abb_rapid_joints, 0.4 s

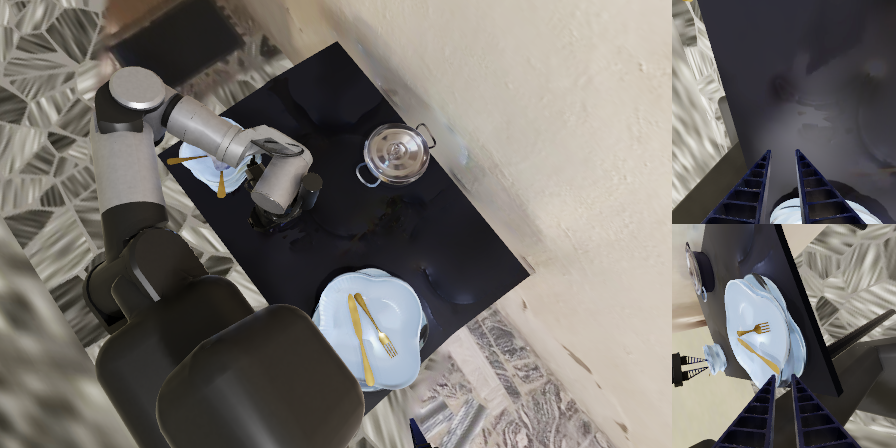R joints 33 -36 -28 -120 -98 81 -80, 172 -269 130, 36 66 -65, -31 -58 -76, 18. L joints -51 81 -60 -131 82 83 -56, 204 268 129, -18 10 -98, 97 -14 -20, 27. Camera 164 -13 1098, 15 19 -97, 78 -62 0
T_ROB_R: MoveAbsJ [33.1,-35.8,-28.3,-120.2,-97.9,81.4,-80.5], vmax, fine, tool0;
T_ROB_R: g_MoveTo 17.7;
T_ROB_L: MoveAbsJ [-51.1,80.9,-60.2,-130.7,81.9,83.4,-56.0], vmax, fine, tool0;
T_ROB_L: g_MoveTo 26.5;

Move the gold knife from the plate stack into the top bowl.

T_ROB_R: g_MoveTo 18.4;
T_ROB_L: MoveAbsJ [-54.7,69.9,-61.0,-129.2,81.6,86.3,-60.8], vmax, fine, tool0;
T_ROB_L: g_MoveTo 25.7;
